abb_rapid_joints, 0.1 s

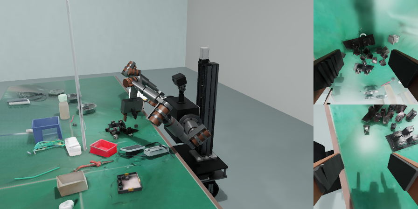R joints 42 61 8 -102 119 73 23, 398 -86 107, 20 55 -81, 95 -31 2, 72. L joints -52 68 20 -70 45 -94 13, 519 166 130, 12 -19 -97, 95 32 6, 72. Torso joints 77. Base. Camera 881 1876 864, -29 -89 -34, -95 31 0
T_ROB_R: MoveAbsJ [41.6,61.0,8.0,-101.6,118.7,72.5,22.6], vmax, fine, tool0;
T_ROB_R: g_MoveTo 71.8;
T_ROB_L: MoveAbsJ [-52.4,67.9,20.1,-70.1,44.9,-94.1,12.6], vmax, fine, tool0;
T_ROB_L: g_MoveTo 72.0;
Set_torso [77.2];
Set_base [0.0,0.0,0.0];

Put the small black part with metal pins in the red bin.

T_ROB_L: MoveAbsJ [-48.9,76.8,23.6,-62.4,43.3,-91.4,2.9], vmax, fine, tool0;
Set_base [0.0,-0.1,0.0];
